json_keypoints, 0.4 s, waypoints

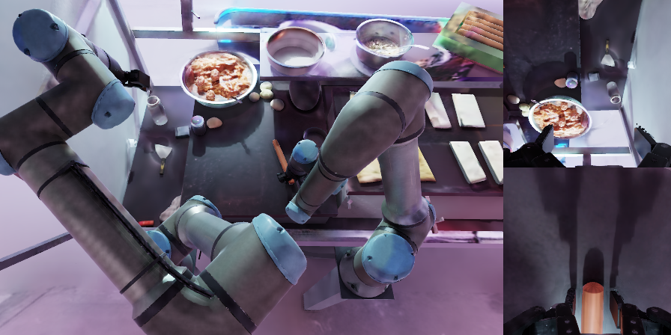R 381 -110 200, 18 6 -98, -31 95 0, 40. L 372 366 734, 51 2 -86, 1 100 3, 88. Camera -175 30 1289, 49 2 -87, 2 -100 -1
{"right": {"points": [359.8, -116.2, 317.9, 390.4, -138.0, 200.1, 371.7, -81.1, 200.0]}, "left": {"points": [310.9, 363.1, 836.9, 372.2, 419.5, 735.1, 371.6, 311.9, 732.1]}}

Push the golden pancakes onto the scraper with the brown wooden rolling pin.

{"right": {"points": [360.8, -115.6, 312.8, 385.1, -118.7, 194.9, 378.9, -99.5, 194.8]}}
